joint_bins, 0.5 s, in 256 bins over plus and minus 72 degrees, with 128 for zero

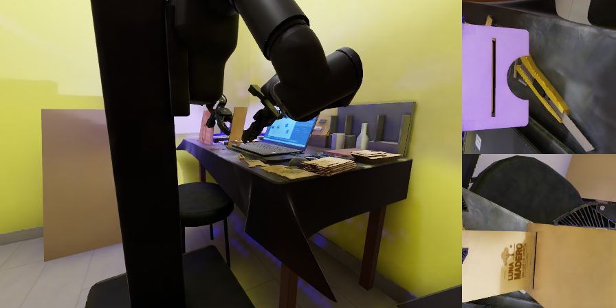R joints -13 -35 53 -135 15 41 65, 208 84 99, -20 69 -70, 93 35 8, 31. L joints 69 56 32 -148 -160 -21 39, 204 186 114, 24 -68 -70, 94 34 0, 87. Camera -208 -630 198, 42 89 -20, 91 -43 0

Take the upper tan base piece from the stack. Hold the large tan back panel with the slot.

127 129 129 127 129 130 128 0 128 128 128 128 128 128 128 111
